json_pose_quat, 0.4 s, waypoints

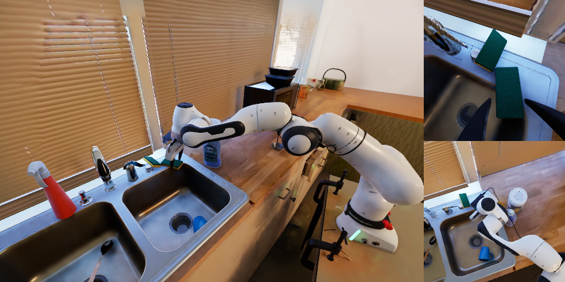R 837 192 282, 25 7 -97, 26 -97 0, 72. Camera 250 736 855, 48 -73 -49, -84 -54 -1
{"arm": {"position": [0.837, 0.192, 0.282], "rotation": [0.018, -0.983, -0.128, -0.129], "gripper": 0.072}}

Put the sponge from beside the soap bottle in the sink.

{"arm": {"position": [0.841, 0.192, 0.282], "rotation": [0.018, -0.983, -0.121, -0.138], "gripper": 0.059}}
